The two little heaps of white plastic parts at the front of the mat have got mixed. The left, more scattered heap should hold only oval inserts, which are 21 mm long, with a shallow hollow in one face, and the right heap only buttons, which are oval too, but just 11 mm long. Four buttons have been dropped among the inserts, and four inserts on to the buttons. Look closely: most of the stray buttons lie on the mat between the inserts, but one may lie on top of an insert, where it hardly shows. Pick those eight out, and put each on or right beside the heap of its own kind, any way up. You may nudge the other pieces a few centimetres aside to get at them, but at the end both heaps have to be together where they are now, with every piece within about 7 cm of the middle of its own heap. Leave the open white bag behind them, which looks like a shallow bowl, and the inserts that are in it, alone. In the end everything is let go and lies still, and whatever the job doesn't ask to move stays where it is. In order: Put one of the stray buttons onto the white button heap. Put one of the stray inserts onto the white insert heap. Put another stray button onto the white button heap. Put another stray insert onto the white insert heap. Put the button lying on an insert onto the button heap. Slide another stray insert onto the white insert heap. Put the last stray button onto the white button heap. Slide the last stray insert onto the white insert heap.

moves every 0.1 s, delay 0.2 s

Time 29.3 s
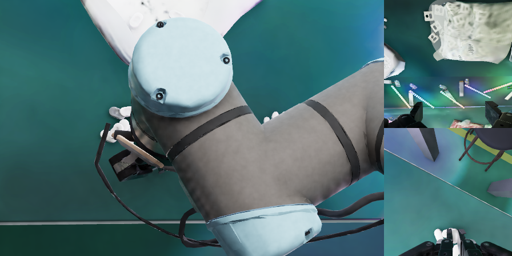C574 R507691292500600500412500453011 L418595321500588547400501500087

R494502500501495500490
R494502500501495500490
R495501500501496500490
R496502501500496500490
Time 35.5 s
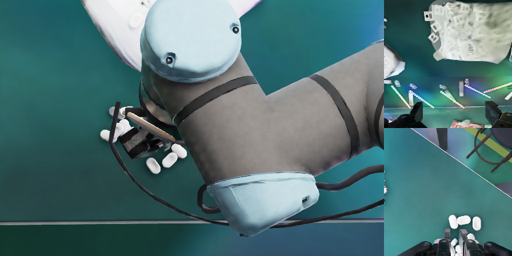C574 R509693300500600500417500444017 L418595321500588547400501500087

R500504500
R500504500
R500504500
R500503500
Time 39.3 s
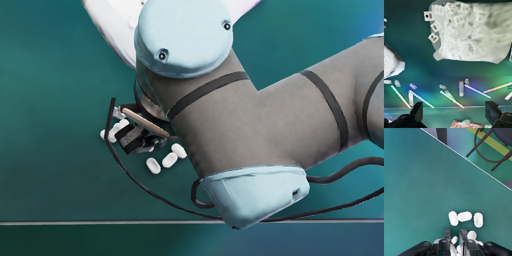C574 R508695302500600500417500444013 L418595321500588547400501500087

R500500499500500500492
R500500499500500500492
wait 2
R500493500
R500486500
R502483500
R504481501
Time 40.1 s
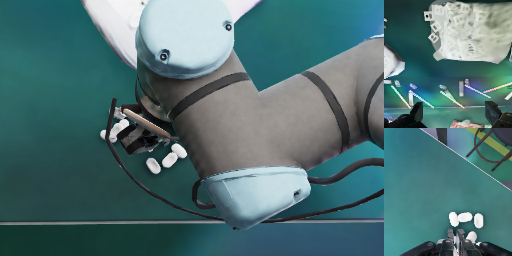C574 R508695302500600500417500444009 L418595321500588547400501500087

R510485502
R516490502500501500492
R520494502
R523497501500502500492
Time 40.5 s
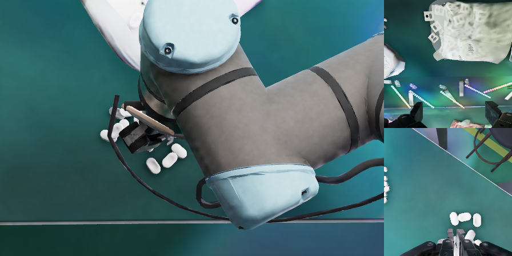C574 R509691302500600500417500444009 L418595321500588547400501500087

R524499501
R524499501500503500492
R524500502
R524500502
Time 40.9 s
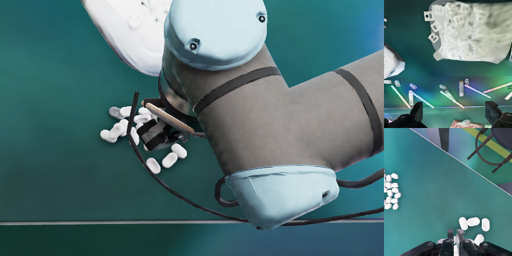C574 R515690302500600500416500445009 L418595321500588547400501500087

R525500502500502500492
R525500502500502500492
R525499502
R525499502500503500492
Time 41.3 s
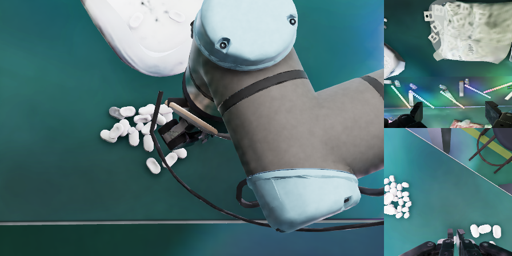C574 R520690302500600500415500447009 L418595321500588547400501500087

R524499501
R524500501
R522500501500502500492
R521500501
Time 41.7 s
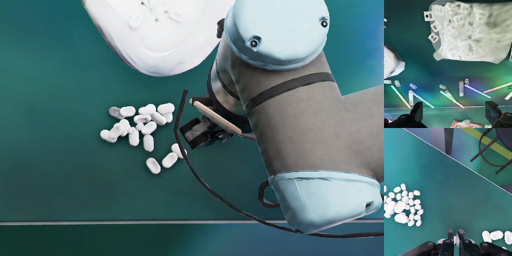C574 R526690302500600500414500449009 L418595321500588547400501500087

R519500501500502500492
R517500501
R516500501
R514500501
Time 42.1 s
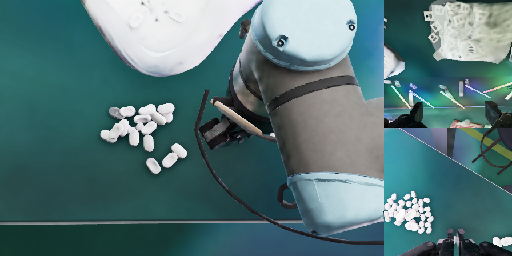C574 R531690302500600500413500450009 L418595321500588547400501500087

R513500501500501500492
R510500501
R509501501
R508502500
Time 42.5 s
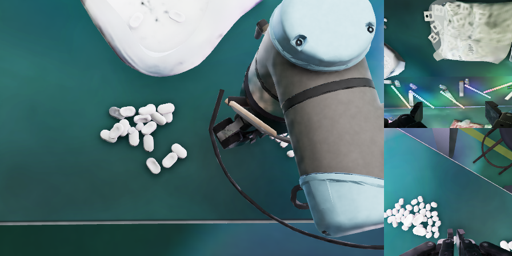C574 R535690302500600500413500451009 L418595321500588547400501500087

R507503500
R507503501500501500492
R506503501
R506502501
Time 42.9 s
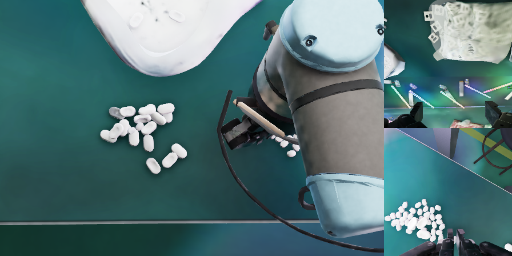C574 R537691302500600500413500451009 L418595321500588547400501500087

R505502501
R504502501
R503502501
R502503501
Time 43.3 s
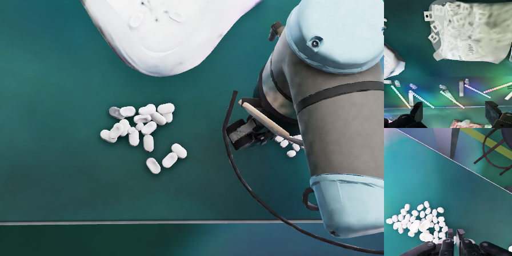C574 R538691302500600500412500452009 L418595321500588547400501500087

R502503501
R502504501
R502504501
R501504501500501500492
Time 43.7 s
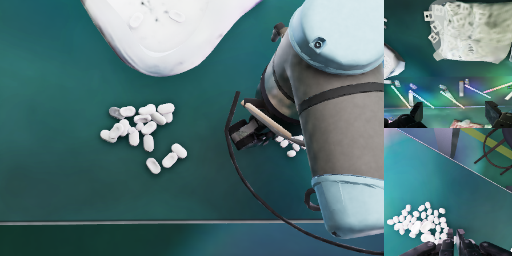C574 R538692302500600500412500452009 L418595321500588547400501500087

R501505500
R501505500
R501505500
R501504500
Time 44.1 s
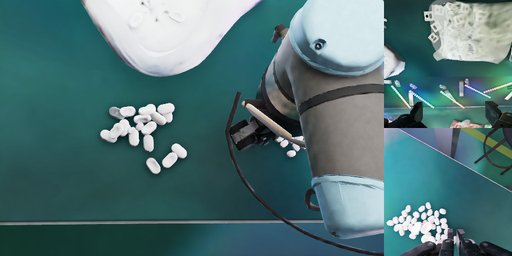C574 R539693302500600500412500452009 L418595321500588547400501500087

R501503501
R501502501500501500514
R500502501500500500507
R500501501500500500507
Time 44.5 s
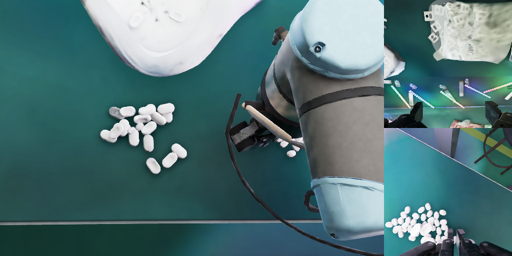C574 R539694302500600500412500452009 L418595321500588547400501500087

R500501500500500500506
hold
hold
hold
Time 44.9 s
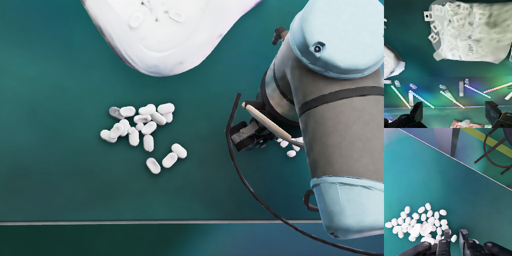C574 R539694302500600500412500453016 L418595321500588547400501500087

hold
hold
hold
hold
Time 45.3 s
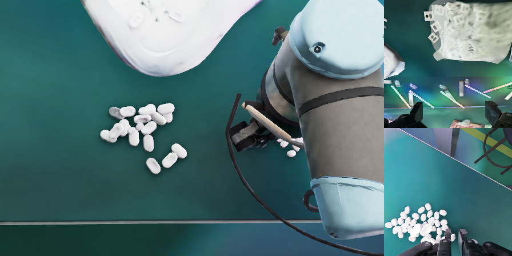C574 R539694302500600500412500453015 L418595321500588547400501500087

hold
R500495500
R500491500
R502489502500500500523
R503487505500500500523
R506490508500500500523
R507493510500500500523
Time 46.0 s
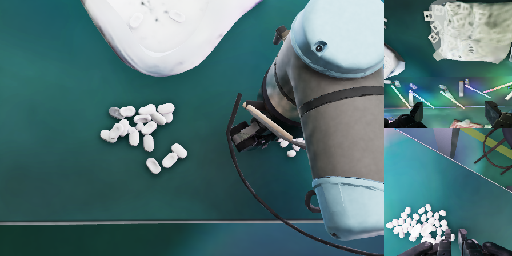C574 R539692302500600500412500453015 L418595321500588547400501500087

R508496511500500500512
R508497511
R508498511
R507499510
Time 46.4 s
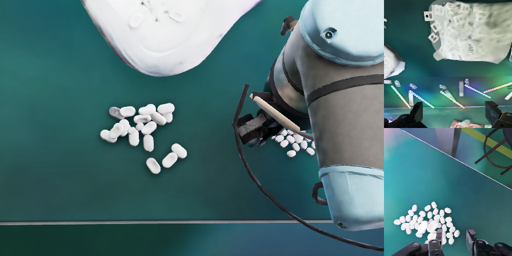C574 R541691303500600500412500453038 L418595321500588547400501500087

R507500509
R506500508
R506500508
R504500506
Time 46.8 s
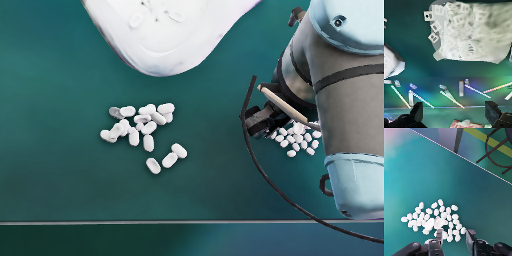C574 R543691305500600500412500453038 L418595321500588547400501500087

R504500506
R503500506
R503500506
R503501505
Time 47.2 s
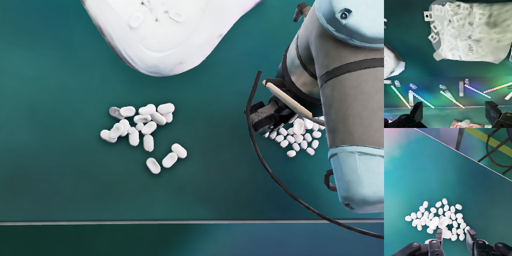C574 R544691307500600500412500453038 L418595321500588547400501500087

R503501505
R503501505
R503501505
R503500505
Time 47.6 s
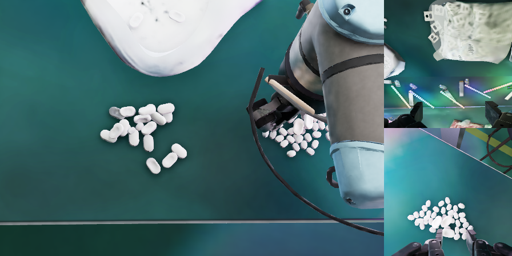C574 R545691307500600500412500453038 L418595321500588547400501500087

R503500505
R502500504
R502501504
R502502504
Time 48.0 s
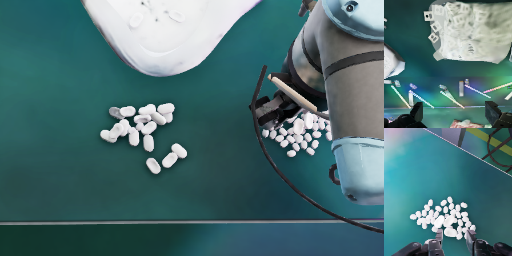C574 R545691308500600500412500453038 L418595321500588547400501500087

R502502504
R502503504
R501502503
R501502502
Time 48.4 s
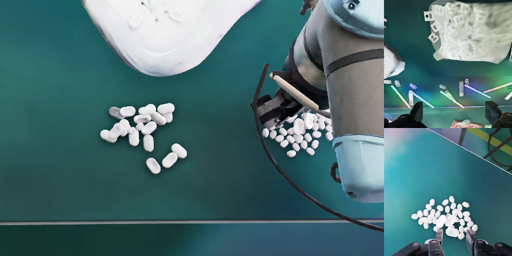C574 R546691309500600500412500453038 L418595321500588547400501500087

hold
hold
hold
hold
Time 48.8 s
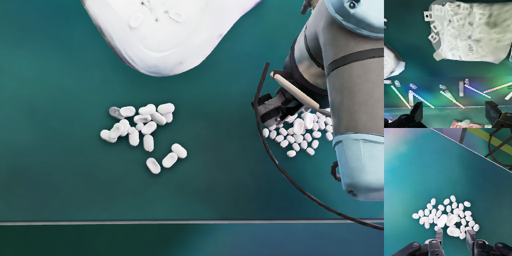C574 R546692309500600500412500453038 L418595321500588547400501500087

hold
R500501500500500500490
R500502500500500500490
R500503500500500500490
R500502500
R500503500
R500503500
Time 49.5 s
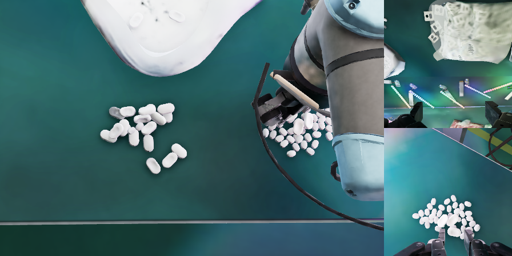C574 R546692309500600500412500453030 L418595321500588547400501500087

R500503500
R500503500
R500502500
R500502500
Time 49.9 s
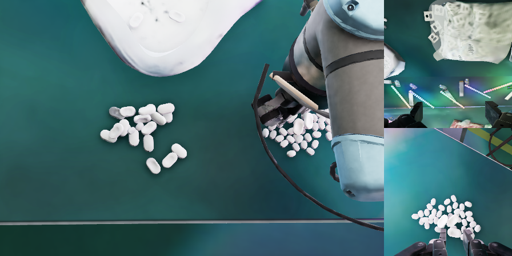C574 R546693309500600500412500453028 L418595321500588547400501500087

hold
R500502500
hold
hold
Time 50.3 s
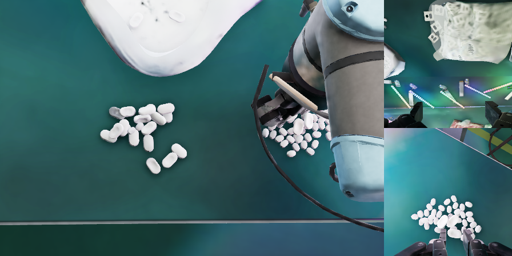C574 R546694309500600500412500453028 L418595321500588547400501500087

R500501500500500500472
R500501500500500500472
R500500500500500500472
hold
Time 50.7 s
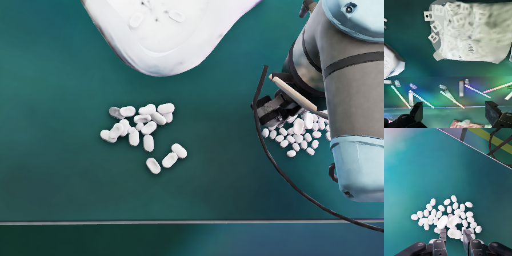C574 R546694309500600500412500453028 L418595321500588547400501500087

R500500500500500500481
R500500500500500500481
R500500500500500500481
R500494500
R500489500
R497486500500499500490
R494484500500498500490
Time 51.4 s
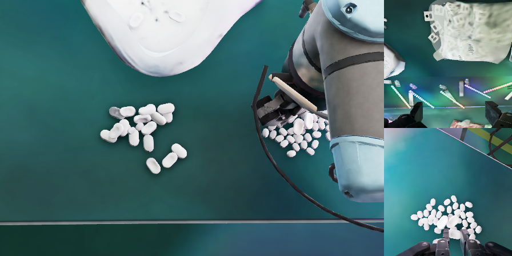C574 R546694309500600499412500453020 L418595321500588547400501500087

R488488499500496500490
R483491498500494500490
R480495497501493500490
R477497496501492500490
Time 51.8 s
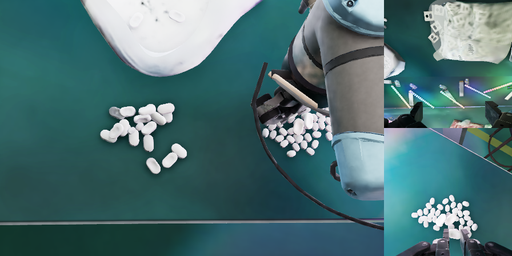C574 R545691309500600499413500451020 L418595321500588547400501500087

R476498496501492501490
R476499496500492501490
R475499496500492501490
R475499496500492500490
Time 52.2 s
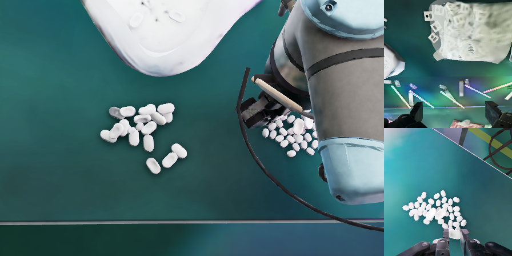C574 R540690308500600500416500446020 L418595321500588547400501500087

R475499495500492500490
R475499495500492500490
R475499495500493500490
R475500495500493500490
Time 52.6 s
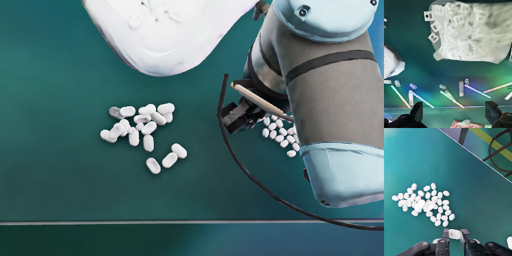C574 R533690307500600500420500440020 L418595321500588547400501500087

R475500495500493500490
R475500495500492500490
R475499495500492500490
R475499496500492500490
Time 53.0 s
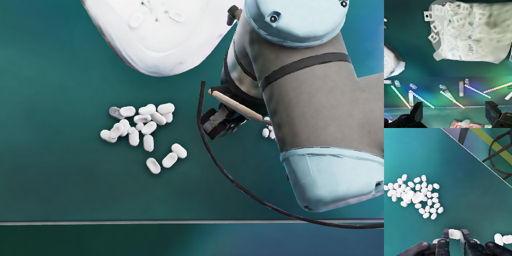C574 R528690306500600500423500436020 L418595321500588547400501500087

R476499496500492500490
R477499496500493500490
R479500496500494500490
R481500496500494500490
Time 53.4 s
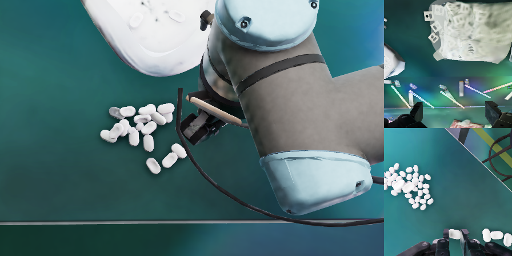C574 R522690305500600500428500430020 L418595321500588547400501500087

R482500497500495500490
R484500497500495500490
R485499497500495500490
R487499498500496500490
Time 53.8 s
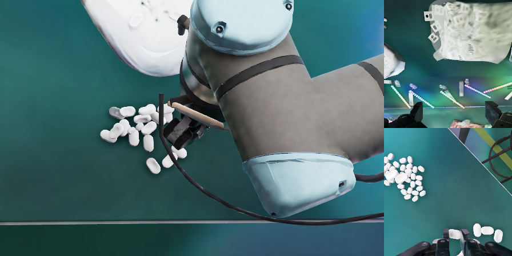C574 R517690304500600500431500427020 L418595321500588547400501500087

R490499498500497500490
R491501499
R492502499500497500490
R492503499
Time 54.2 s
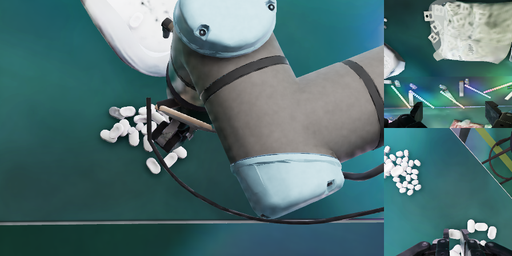C574 R515690304500600499434500425020 L418595321500588547400501500087

R493503499
R493503500501497500490
R493502500
R494502500
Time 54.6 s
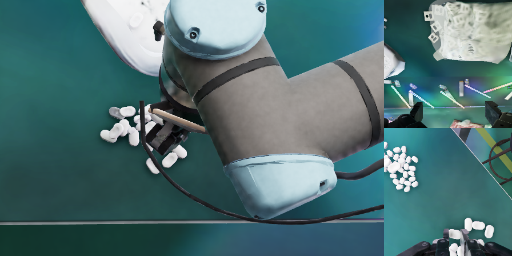C574 R513691303500600499435500424020 L418595321500588547400501500087

R495501500
R496502500
R497502500500499500490
R497503501
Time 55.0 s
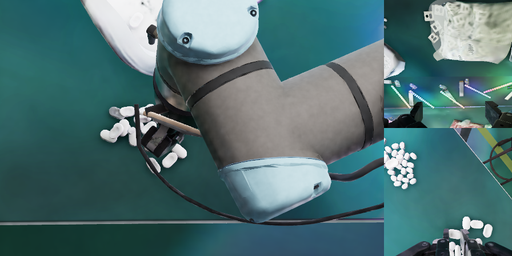C574 R512691303500600500436500423020 L418595321500588547400501500087

R498503501500498500490
R498503501
R498503501
R498503500
